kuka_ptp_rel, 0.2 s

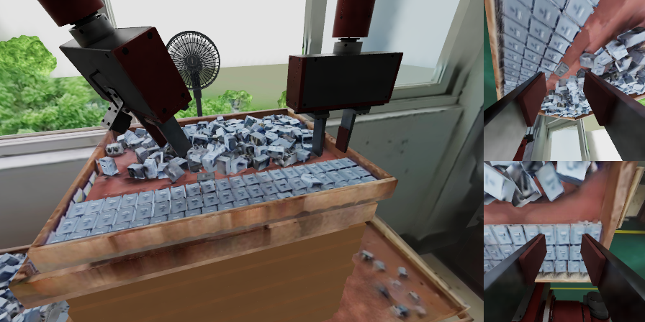R joints 54 77 -15 -79 -38 -100 -118, 407 -237 38, -1 1 -100, 3 -100 -1, 40. L joints -58 85 15 -72 37 -78 -10, 406 25 79, 23 -32 -92, 82 57 0, 42. Torso joints 330. Base. Head -14 30. Camera 85 -11 215, 85 -18 -49, -22 -98 -2

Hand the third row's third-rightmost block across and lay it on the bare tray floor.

R: PTP_REL {A1 -0.04, A2 -0.04, A3 0.00, A4 -0.22, A5 0.00, A6 0.19, A7 0.05}
R: GRIP(33.1)
L: PTP_REL {A1 0.04, A2 -0.29, A3 0.03, A4 -0.45, A5 0.14, A6 0.12, A7 -0.17}
L: GRIP(35.6)
